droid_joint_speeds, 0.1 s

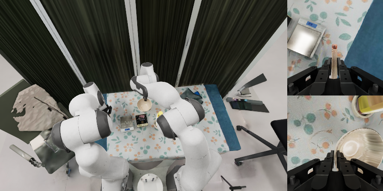R joints 44 29 -20 -101 18 116 69, 533 50 142, -21 3 -98, -97 13 21, 6. L joints -2 2 19 -143 -10 127 124, 379 339 116, -25 -20 -95, -57 82 -3, 12. Camera -116 24 1233, 53 3 -85, 3 -100 -2

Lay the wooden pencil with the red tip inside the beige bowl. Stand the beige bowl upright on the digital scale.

[0.12, 0.00, 0.02, 0.00, 0.01, 0.00, 0.11, 1.00, 0.04, 0.00, 0.04, -0.01, 0.03, 0.00, 0.05, 1.00]
